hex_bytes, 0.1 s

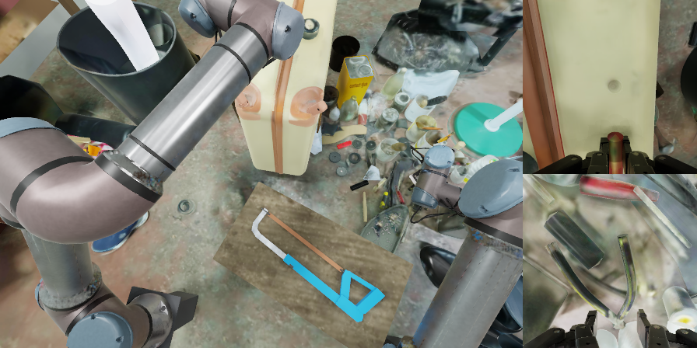R 626 1037 330, 44 89 6, -35 11 93, 44. L -39 529 609, 8 94 33, -97 0 24, 15. Camera 1129, -8 94 33, 100 8 0

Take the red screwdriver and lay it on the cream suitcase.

8008008008008008007FF800800800800800800FFD
